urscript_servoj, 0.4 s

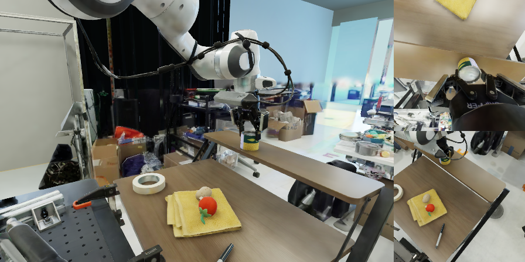R joints 3 63 11 -57 -13 129 6, 819 133 173, 18 3 -98, -15 99 0, 65. Camera 255 -410 391, 52 82 -25, 85 -53 0
servoj([0.0559, 1.0938, 0.1847, -0.9889, -0.2186, 2.2557, 0.1058])
rq_move(67)

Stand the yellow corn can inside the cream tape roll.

servoj([0.0524, 1.0297, 0.1923, -1.0375, -0.2175, 2.2304, 0.0978])
rq_move(184)
